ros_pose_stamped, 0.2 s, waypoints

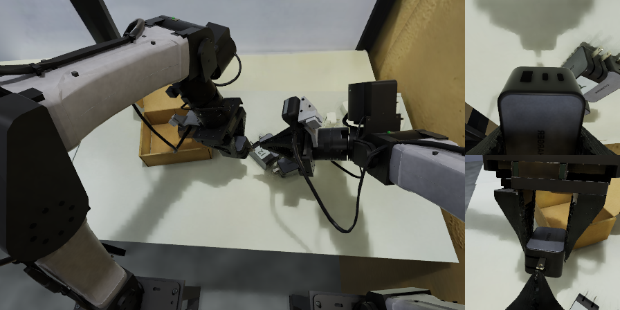R 283 -29 152, 14 93 -33, 99 -16 -4, 0. L 300 33 117, -13 -38 -92, 95 -32 -1, 40. Camera 38 -1 567, 47 8 -88, 7 -100 -5
right_pose: {position: {x: 0.2832, y: -0.0290, z: 0.1515}, orientation: {x: -0.629, y: -0.519, z: -0.429, w: 0.389}}
right_gripper: {position: 0.0000}
left_pose: {position: {x: 0.3000, y: 0.0334, z: 0.1170}, orientation: {x: 0.794, y: 0.573, z: -0.167, w: 0.116}}
left_gripper: {position: 0.0398}

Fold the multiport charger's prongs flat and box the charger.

right_pose: {position: {x: 0.2710, y: -0.0233, z: 0.1455}, orientation: {x: -0.623, y: -0.518, z: -0.416, w: 0.413}}
left_pose: {position: {x: 0.3029, y: 0.0339, z: 0.1229}, orientation: {x: 0.788, y: 0.578, z: -0.173, w: 0.122}}
left_gripper: {position: 0.0274}
